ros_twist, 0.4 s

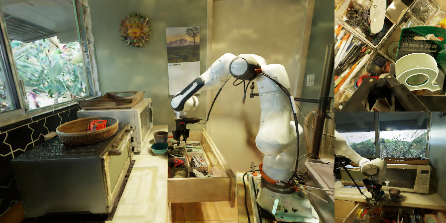R 496 -204 282, -7 20 -98, 47 87 14, 58. Camera 196 762 740, 37 -90 -22, -93 -37 -4

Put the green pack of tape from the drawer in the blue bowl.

twist: {linear: {x: 0.026, y: 0.003, z: 0.053}, angular: {x: -0.26, y: 0.04, z: -0.64}}
gripper: {position: 0.018}
